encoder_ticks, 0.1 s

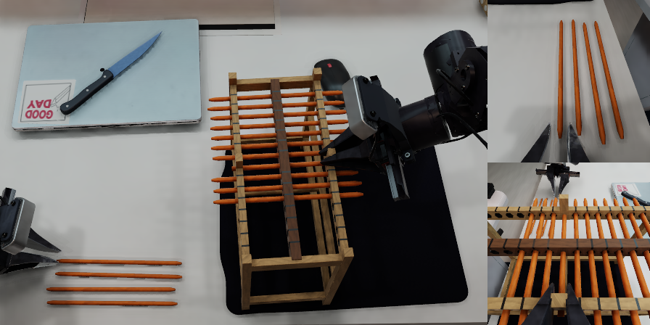R joints 2 108 95 -72 -59 -85, 360 -134 201, -2 86 -51, 100 1 -1, 12. L joints 18 122 74 -70 49 126, 309 271 29, -7 -81 -59, -100 7 2, 17. Camera 0 2 830, 49 -3 -87, -6 -100 1
2071,3272,3126,1228,1374,1079,12,2258,3434,2891,1255,2603,3478,17

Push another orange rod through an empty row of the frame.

2071,3272,3126,1228,1374,1079,0,2244,3447,2873,1299,2614,3464,14
